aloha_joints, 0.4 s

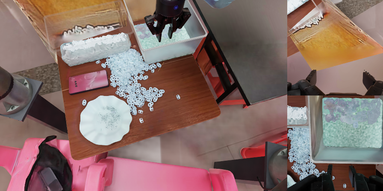R joints 136 -75 98 -114 -89 195, 297 5 201, -1 0 -100, 52 -85 0, 34. L joints 73 -126 112 -103 -82 -15, 373 563 461, 46 1 -89, -2 100 1, 88. Camera -120 -36 700, 36 9 -93, 27 -96 1
[1.273, -2.198, 1.956, -1.796, -1.433, -0.265, 1.00, 2.377, -1.305, 1.714, -1.983, -1.562, 3.405, 0.39]

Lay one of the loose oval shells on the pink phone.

[1.273, -2.198, 1.956, -1.796, -1.433, -0.265, 1.00, 2.549, -1.370, 1.955, -2.164, -1.568, 3.648, 0.39]
